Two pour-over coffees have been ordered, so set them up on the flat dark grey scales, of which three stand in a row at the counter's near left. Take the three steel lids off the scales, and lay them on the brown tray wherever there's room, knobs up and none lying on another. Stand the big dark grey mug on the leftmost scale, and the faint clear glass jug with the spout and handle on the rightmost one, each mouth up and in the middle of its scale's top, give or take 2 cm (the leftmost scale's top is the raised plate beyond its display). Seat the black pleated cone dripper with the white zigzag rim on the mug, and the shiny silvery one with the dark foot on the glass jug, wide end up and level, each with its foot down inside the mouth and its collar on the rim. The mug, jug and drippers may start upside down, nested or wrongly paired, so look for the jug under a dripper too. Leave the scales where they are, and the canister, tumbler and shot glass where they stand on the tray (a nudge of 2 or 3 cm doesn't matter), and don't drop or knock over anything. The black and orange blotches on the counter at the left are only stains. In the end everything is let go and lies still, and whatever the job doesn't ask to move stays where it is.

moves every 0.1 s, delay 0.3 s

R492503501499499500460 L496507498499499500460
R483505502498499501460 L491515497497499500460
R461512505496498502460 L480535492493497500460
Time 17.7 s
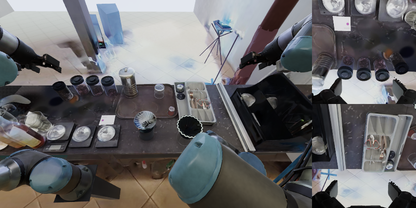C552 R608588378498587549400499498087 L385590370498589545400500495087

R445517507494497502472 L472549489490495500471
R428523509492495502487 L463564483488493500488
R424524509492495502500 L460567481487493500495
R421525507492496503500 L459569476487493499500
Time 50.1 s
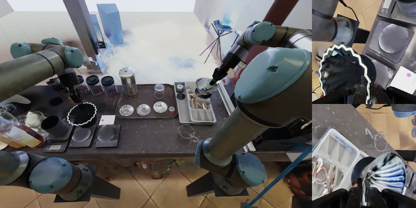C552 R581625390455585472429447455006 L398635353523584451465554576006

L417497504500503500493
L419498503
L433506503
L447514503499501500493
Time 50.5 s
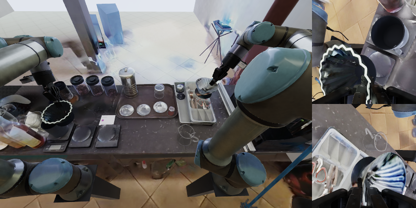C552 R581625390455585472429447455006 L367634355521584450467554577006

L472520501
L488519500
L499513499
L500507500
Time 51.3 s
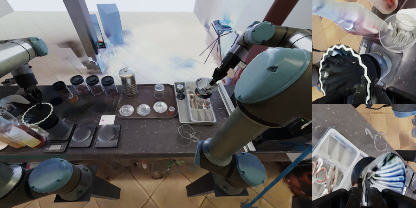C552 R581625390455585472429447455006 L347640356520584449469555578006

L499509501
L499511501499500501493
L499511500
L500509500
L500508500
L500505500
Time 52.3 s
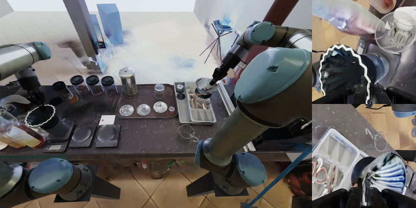C552 R581625390455585472429447455006 L346645356520584449468555577006

L500500500500500500528
L500500500500500500528
L499493504500500500528
L497486509500500500517
L501472520501500500513
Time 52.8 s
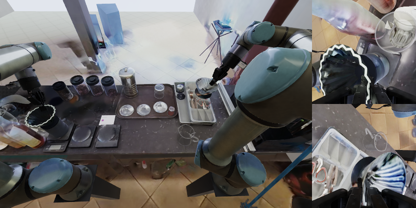C552 R581625390455585472429447455006 L346646356520584449468555577017

L506464527501501501509
L530472530503501502509
L549487527505502503500
L570503523507502504500
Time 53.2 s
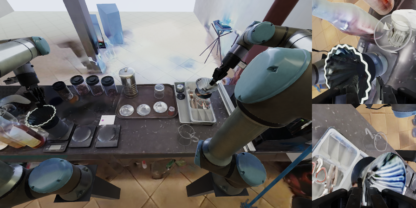C552 R581625390455585472429447455006 L347637362519584449468554578043

L575506522508503504500
L580509519508503504500
L581509517508503503500
L582509513508502503500
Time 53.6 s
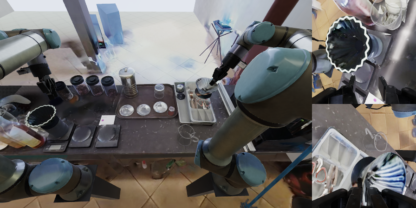C552 R581625390455585472429447455006 L368636371514588455468547582043

L582508511508502502500
L582507507508502502500
L582507506508502501500
L582507502508502501500
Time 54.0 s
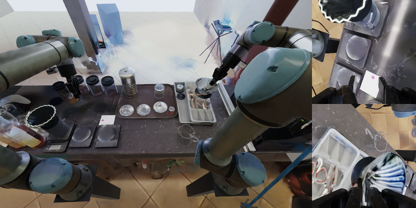C552 R581625390455585472429447455006 L397639377509593464469537587043

L582506501507502500500
L583506497507502500500
L583506495507502499500
L582507491507502499500
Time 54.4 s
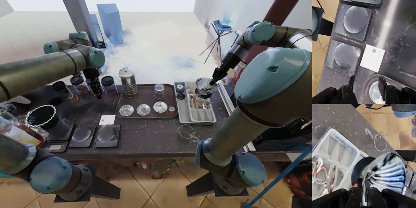C552 R581625390455585472429447455006 L427642378507596473471528591043

L582506489507502499500
L581506486507501499500
L581505484507501498500
L580505481506501498500
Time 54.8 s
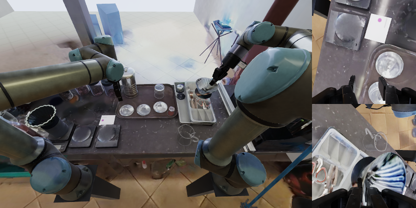C552 R581625390455585472429447455006 L457644376508598481474520594043

L580505479506502498500
L580504476505502497500
L579503474505502497500
L578503470505501496500
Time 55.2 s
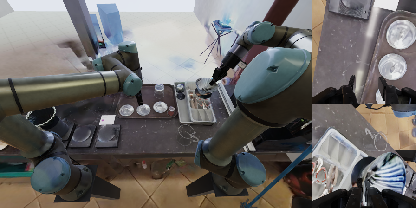C552 R581625390455584472429447455006 L486646370509599489475513596043

L577503468505501497500
L575503466505502496500
L575503466504502496500
L564508470504502496500
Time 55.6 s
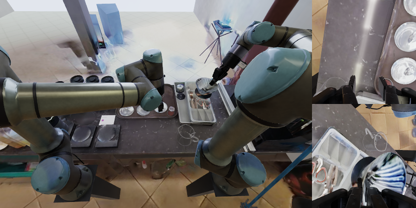C552 R581625390455584472429447455006 L514648359513599495478508597043

L555513476503501497500
L532517487
L517517494
L503511500
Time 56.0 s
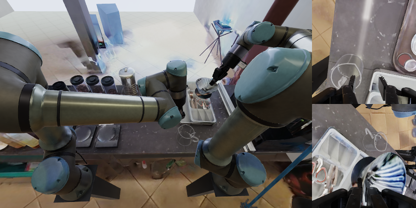C552 R581625390455584472429447455006 L538651348518598499480504598043

L501505500
hold
hold
L501508500
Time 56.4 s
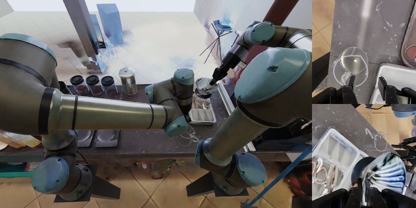C552 R581625390455584472429447455006 L542655347518598500480504598043

L502517500500498500500
L505535500
L507546499500497501500
L507545499
L506536500
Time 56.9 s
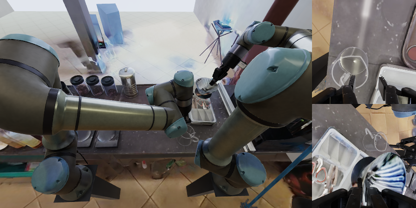C552 R581625390455584472429447455006 L543660347518598500479504598043

L504523500
L503517500
L501507499
L500503500
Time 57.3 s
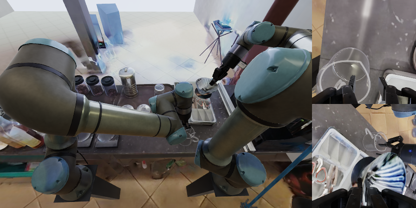C552 R581625390455584472429447455006 L545674347517598500477504597043

L500500500500500500460
L500499500500500500460
L500499500500500500460
L500499500500500500473
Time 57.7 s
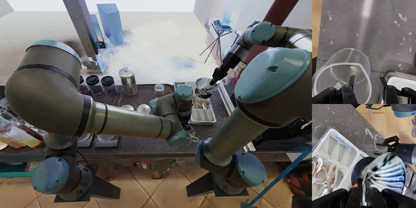C552 R581625390455584472429447455006 L546676347517599500477504597043

L500499500500500499490
L500499500500500499495
L500499500500500500495
L500499501500500500495
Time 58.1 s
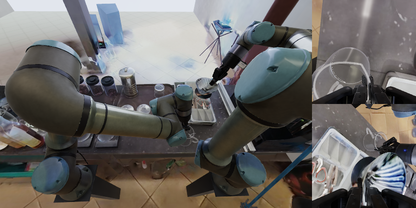C552 R581625390455584472429447455006 L546676347517599500477504597005

hold
hold
hold
hold
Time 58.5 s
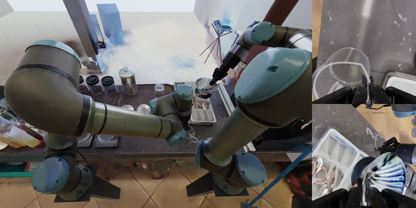C552 R581625390455584472429447455006 L546676347518598500477504597005

L500492499
L499483500
L490468500500502500495
L481459500
L456466501500506500495
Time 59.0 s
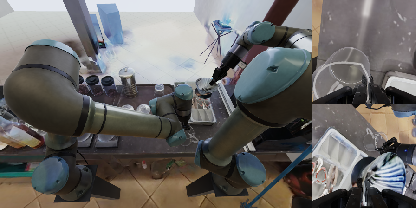C552 R581625390455584472429447455006 L545674347518598500477504597005

L437479501500508500495
L421492502500511500495
L421493502500511500495
L419496502500511500495
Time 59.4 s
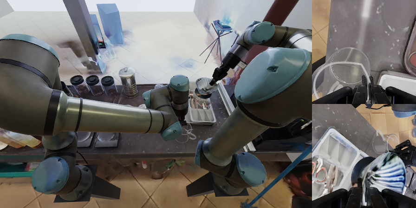C552 R581625390455584472429447455006 L532662347517598499484504599005

L419496502500511500495
L418497502500511500495
L419496502500512500495
L419496502500512500495
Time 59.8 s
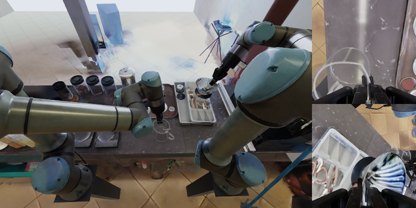C552 R581625390455584472429447455006 L503660347517598497497504600005

L419496501500511500495
L419497501500511500495
L418497501500511500495
L421497502500511500495
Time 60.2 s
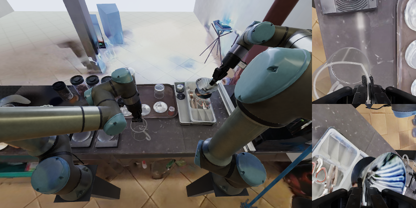C552 R581625390455584472429447455006 L473659348517598494512504599005

L422498502500510500495
L438507501500508500495
L451515501500507500495
L475520500500504500495
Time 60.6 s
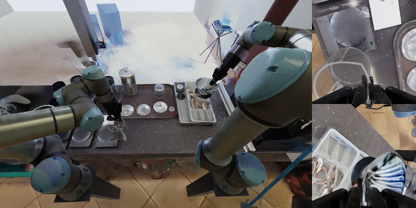C552 R581625390455584472429447455006 L444658348516598492525504597005

L488518500
L500512500
L500505500
hold
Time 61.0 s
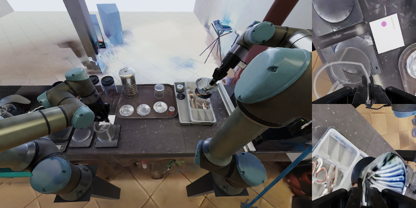C552 R581625390455584472429447455006 L432663349515598492531503595005

hold
hold
hold
L500505499
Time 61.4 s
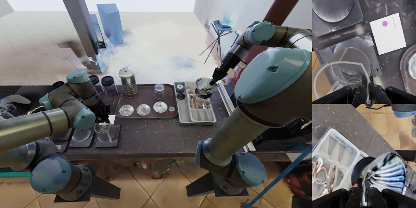C552 R581625390455584472429447455006 L432665349515598491531503595005

L501510498
L501512498
L501510499
L500506500
L500503500
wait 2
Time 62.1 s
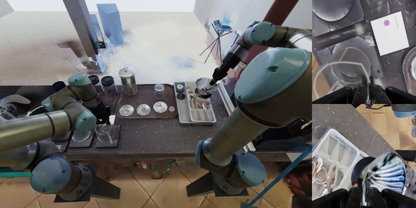C552 R581625390455584472429447455006 L432668348515598491531503595005

R492501503500501499494 L500500499501500500530
R483503505 L500501499501500500530
R460507510500501498494 L499491501501500500530
R444510513501500497494 L497482502500500500518
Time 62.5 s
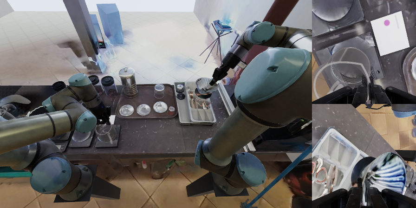C552 R581625390455585472428447455006 L432668348515598491531503595005

R426512514501500496494 L487459506500500499505
R422513513501500496494 L479445510
R418513509 L460438519
R417512506501501498494 L449444524
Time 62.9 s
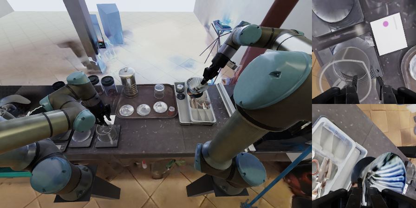C552 R563628394458587473426450455006 L431663348515598492531503595034

R417510500 L437450528
R416509495502501498494 L436452528
R418509487 L434454529
R418508483 L435454529
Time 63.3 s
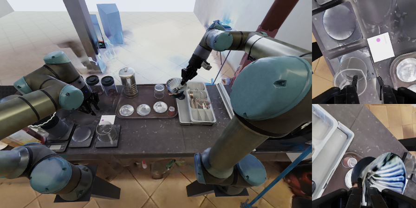C552 R533632397460588475424453455006 L414642356516598492531503595034

R420507477500500501494 L442460526
R421506473 L450465522
R423505467499500502494 L466476515
R424506463 L477483510
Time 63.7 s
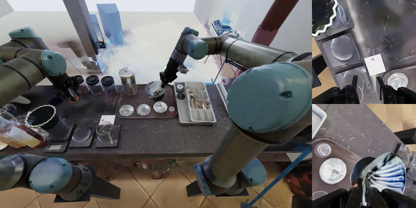C552 R504635391461589475423454455006 L391625367516598492531502595034

R427505458499500503494 L490493504
R429504455499500503494 L495497501
R433504449498499503494
R434504447497499502494
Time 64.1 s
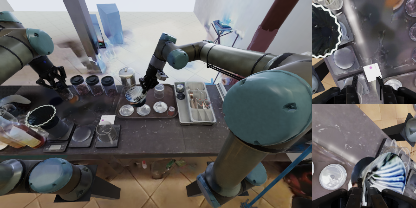C552 R477637378459588475424452455006 L381618371516598492531502595034

R437503445498499502494
R439503445498499502494
R451510454498499502494
R460517463
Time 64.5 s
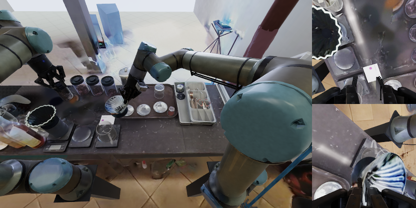C552 R453639360457586472426448456006 L381618371516598492531502595034

R480522481
R490521490
R500513499
R500506500
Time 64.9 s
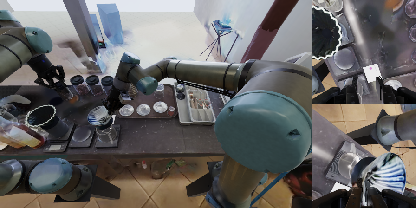C552 R438643345455584470428446456006 L381618371516598492531502595034

hold
hold
hold
hold
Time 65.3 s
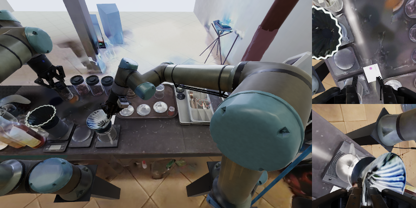C552 R438646345455584470428446456006 L381618371516598492531502595034

R500504498
R500508497
R500511496
R500511497
R500510498
R500508499
R500505499
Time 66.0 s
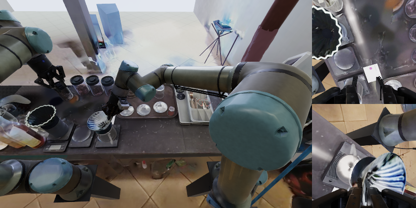C552 R438649344455584470428446456006 L381618371516598492531502595034

R500502499
hold
hold
hold
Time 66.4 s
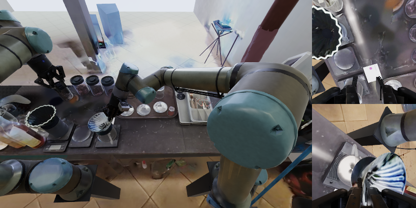C552 R438651344455584470428446456006 L381618371516598492531502595034

R500501500501500500529
R500501500501500500529
R504492503501500500528
R508483505500500500517
R517461512500500500505
